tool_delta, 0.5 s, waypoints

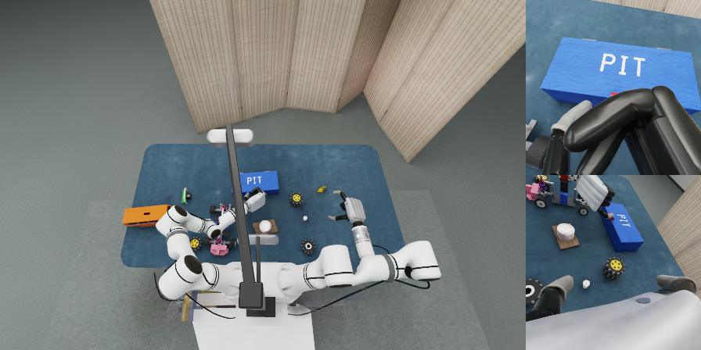R 301 1044 413, -72 55 41, 25 -34 91, 98, tips -5 66 147, -11 154 152, -14 79 81, -30 80 71, -46 83 61. L -58 1180 538, -14 69 71, 98 -3 22, 52, tips 2 83 133, 19 130 150, 18 80 81, 34 81 71, 54 79 71. Camera 1288, -1 88 48, 100 1 0

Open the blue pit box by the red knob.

L493508508498503506498t500500500i500500500
